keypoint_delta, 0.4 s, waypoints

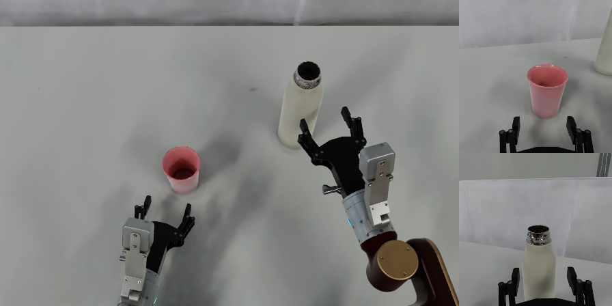R 157 859 458, -31 1 95, 95 0 31, 66. L -110 995 358, 21 27 94, 98 0 -22, 66. Camera 1043, 0 91 42, 100 0 0

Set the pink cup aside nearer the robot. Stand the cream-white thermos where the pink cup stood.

R495488504499499499498499501 L508504501499503498500502499
